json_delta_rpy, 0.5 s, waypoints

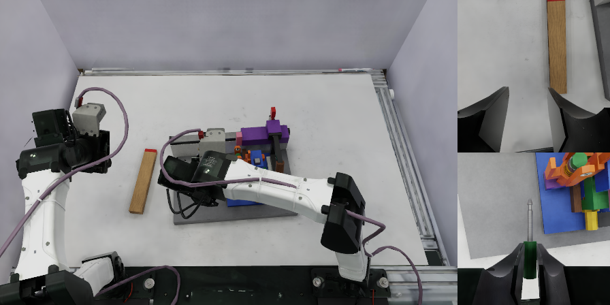R 216 46 175, 67 -6 -74, -5 -100 4, 14. L 267 338 205, 63 -10 -77, -17 -99 -1, 44. Camera -168 9 954, 52 0 -86, -1 -100 0

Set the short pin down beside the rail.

{"right": {"position": {"x": -1.0, "y": 78.7, "z": -28.2}, "rotation": {"roll": 2.1, "pitch": -5.1, "yaw": 10.2}, "grip": 0.00}, "left": {"position": {"x": 0.0, "y": 0.0, "z": 0.1}, "rotation": {"roll": 0.0, "pitch": -0.1, "yaw": 0.0}, "grip": 0.50}}
